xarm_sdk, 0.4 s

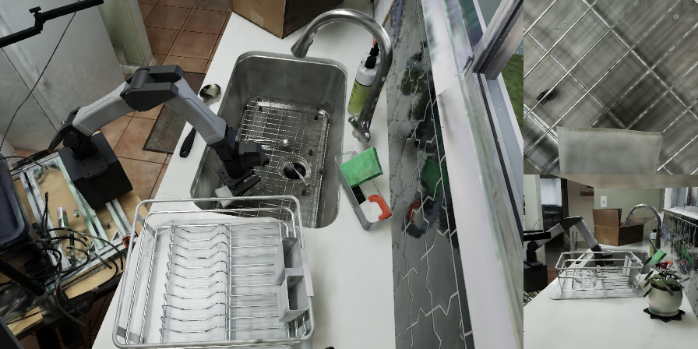R 333 -264 91, 20 2 -98, -3 -100 -2, 64. Camera 36 -862 1093, 34 48 -81, 82 -57 0
arm.set_servo_cartesian([333.2, -263.9, 91.1, -178.6, -11.5, -1.9])
arm.set_gripper_position(737)

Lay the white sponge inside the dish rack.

arm.set_servo_cartesian([343.9, -272.6, 206.6, -179.7, -16.1, -5.4])
arm.set_gripper_position(575)
